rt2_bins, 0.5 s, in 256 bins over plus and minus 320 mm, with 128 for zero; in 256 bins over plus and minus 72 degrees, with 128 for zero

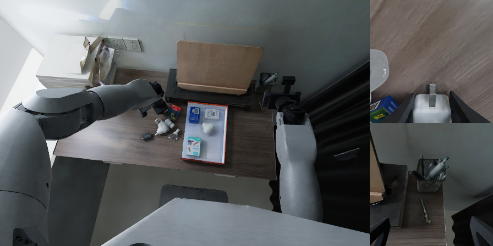R 595 -297 234, 79 -10 -61, -1 -99 15, 89. L 559 250 20, 0 0 -100, 74 67 0, 38. Base. Head 5 69. Camera 155 64 945, 35 4 -94, 10 -99 -1

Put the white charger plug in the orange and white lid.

0 128 128 128 128 128 128 2 121 119 157 129 126 133 255 128 128 128 128 128
